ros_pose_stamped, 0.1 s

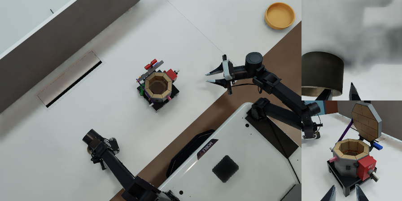R 274 -181 230, 61 76 -24, 79 -62 3, 27. L 400 420 39, 17 42 -89, -92 39 0, 22. Camera 204 200 1200, 17 -13 -98, -69 -73 -2
right_pose: {position: {x: 0.2743, y: -0.1808, z: 0.2300}, orientation: {x: -0.703, y: -0.354, z: -0.560, w: 0.257}}
right_gripper: {position: 0.0270}
left_pose: {position: {x: 0.4005, y: 0.4202, z: 0.0387}, orientation: {x: -0.537, y: 0.810, z: 0.131, w: 0.195}}
left_gripper: {position: 0.0222}

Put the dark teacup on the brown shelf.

right_pose: {position: {x: 0.2743, y: -0.1807, z: 0.2258}, orientation: {x: -0.709, y: -0.346, z: -0.554, w: 0.267}}
right_gripper: {position: 0.0276}
left_pose: {position: {x: 0.4005, y: 0.4202, z: 0.0387}, orientation: {x: -0.536, y: 0.810, z: 0.132, w: 0.195}}
left_gripper: {position: 0.0218}
